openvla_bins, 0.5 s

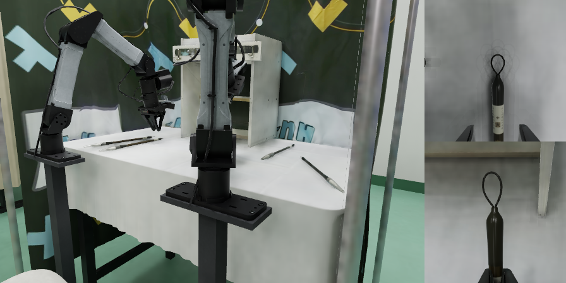R 55 -137 938, 17 45 88, 91 27 -32, 6. L -223 -56 1161, 12 93 36, 82 12 -56, 25. Camera 237, 1 -98 -20

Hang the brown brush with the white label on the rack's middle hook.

88 89 140 188 137 89 0 128 128 128 128 128 128 63
